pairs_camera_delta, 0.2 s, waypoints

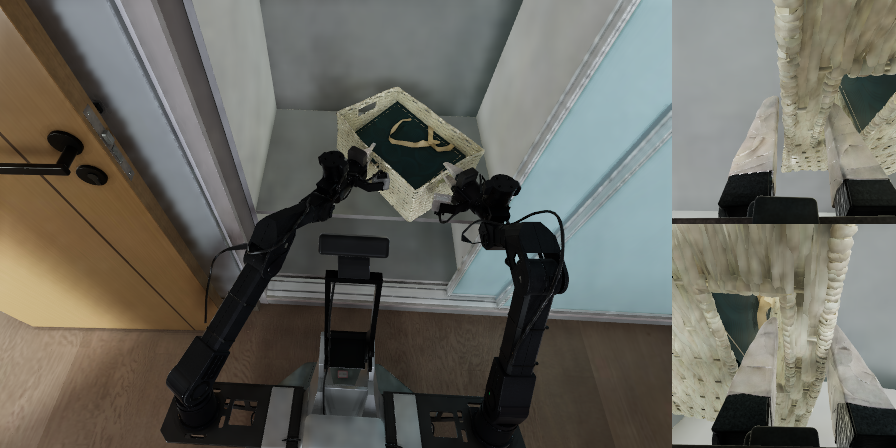R 295 -143 999, -44 -68 59, -5 -63 -77, 24. L 96 -204 1046, 55 -67 49, -2 58 81, 23. Camera 1478, 1 -54 -84

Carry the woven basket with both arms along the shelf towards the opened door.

R: position x=+9 y=+17 z=+27 rotation rx=-1.4 ry=+0.6 rz=+0.3 grip=-24 | L: position x=+8 y=+20 z=+24 rotation rx=-0.7 ry=-0.9 rz=+0.8 grip=-23
